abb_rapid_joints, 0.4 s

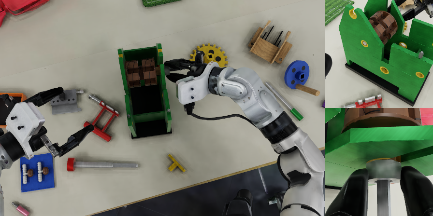R joints -56 -43 28 16 -2 -4 43, 407 -59 122, 57 70 -43, 67 -9 73, 24. L joints -73 87 -55 15 -76 12 -61, 341 151 229, 39 -86 -32, -91 -41 0, 81. Camera 149 32 835, 24 -7 -97, -27 -96 0
T_ROB_R: MoveAbsJ [-56.3,-43.0,27.9,16.5,-2.0,-4.0,43.5], vmax, fine, tool0;
T_ROB_R: g_MoveTo 23.9;
T_ROB_L: MoveAbsJ [-73.2,86.5,-54.6,15.4,-76.4,11.8,-61.1], vmax, fine, tool0;
T_ROB_L: g_MoveTo 81.0;

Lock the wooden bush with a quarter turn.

T_ROB_R: MoveAbsJ [-56.4,-42.9,27.7,16.6,-1.8,-3.9,43.7], vmax, fine, tool0;
T_ROB_R: g_MoveTo 37.2;
T_ROB_L: g_MoveTo 81.8;
